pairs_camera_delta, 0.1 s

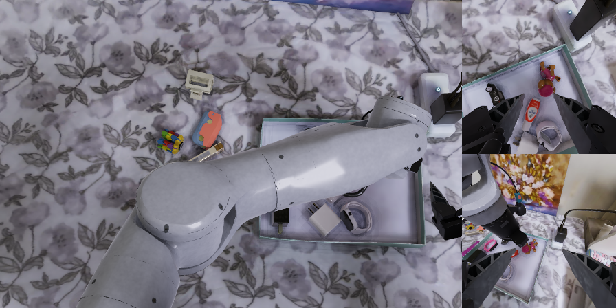R 347 41 920, -20 -58 79, 97 -25 6, 78. L 245 4 1065, 10 8 99, 91 39 -13, 50. Camera 1091, 0 -32 -95

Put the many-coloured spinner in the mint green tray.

L: position x=-29 y=-5 z=-1 rotation rx=-1.4 ry=-2.4 rz=-7.7 grip=+1
